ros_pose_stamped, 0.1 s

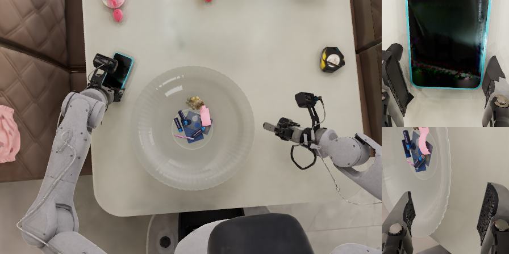R 358 -168 134, 38 66 -65, -1 -70 -71, 65. L 534 322 19, 41 -16 -90, -41 -91 -3, 70. Camera 291 81 1322, 7 -1 -100, -8 -100 0
right_pose: {position: {x: 0.3581, y: -0.1684, z: 0.1344}, orientation: {x: -0.904, y: 0.080, z: -0.178, w: 0.379}}
right_gripper: {position: 0.0650}
left_pose: {position: {x: 0.5341, y: 0.3225, z: 0.0192}, orientation: {x: 0.952, y: -0.207, z: 0.223, w: 0.033}}
left_gripper: {position: 0.0703}

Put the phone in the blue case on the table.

right_pose: {position: {x: 0.3493, y: -0.1595, z: 0.1362}, orientation: {x: -0.899, y: 0.086, z: -0.179, w: 0.391}}
right_gripper: {position: 0.0636}
left_pose: {position: {x: 0.5335, y: 0.3256, z: 0.0134}, orientation: {x: 0.953, y: -0.207, z: 0.221, w: 0.031}}
left_gripper: {position: 0.0532}
